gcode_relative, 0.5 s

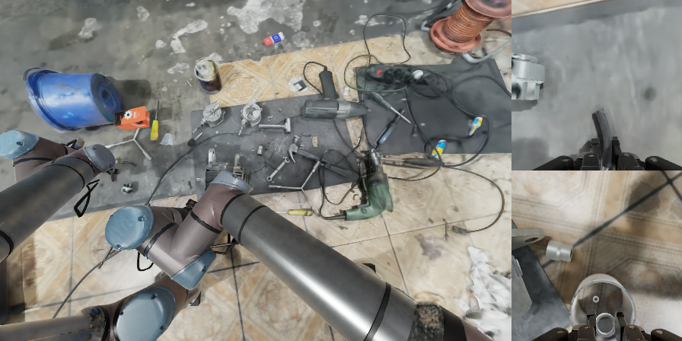R 230 266 107, 0 0 -100, -92 40 0, 21. L 421 658 17, 0 0 -100, 1 100 0, 13. Camera 258 40 739, 23 1 -97, 0 -100 -1

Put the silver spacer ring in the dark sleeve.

T1 G91 G1 X0.1 Y-0.4 Z-12.9 A0.0 B0.0 C0.0 S0.0
T2 G91 G1 X0.0 Y0.0 Z0.0 A0.0 B0.0 C0.0 S0.0
